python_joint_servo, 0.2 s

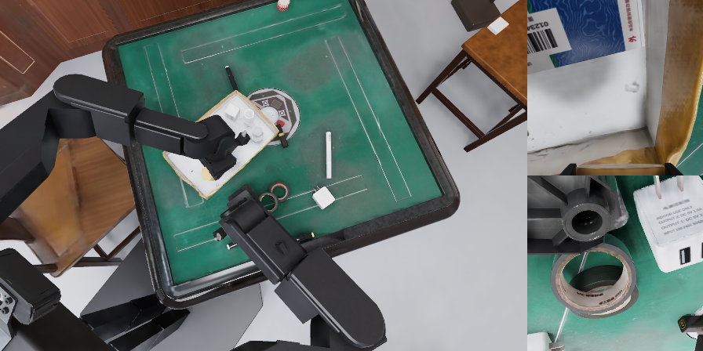R joints -64 31 91 -109 4 72 47, 391 -107 93, 46 4 -89, 28 94 19, 78. L joints 62 -17 -88 83 85 50 -89, 393 53 77, -36 -1 -93, -25 -96 10, 40. Camera 292 -211 926, 20 16 -97, 60 -80 -1
right.servo_j([-1.125, 0.538, 1.587, -1.894, 0.074, 1.254, 0.818])
right.gripper.move(0.078)
left.servo_j([1.088, -0.290, -1.536, 1.455, 1.477, 0.881, -1.555])
left.gripper.move(0.040)

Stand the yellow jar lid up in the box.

right.gripper.move(0.079)
left.servo_j([1.109, -0.273, -1.611, 1.412, 1.523, 0.932, -1.558])
left.gripper.move(0.035)
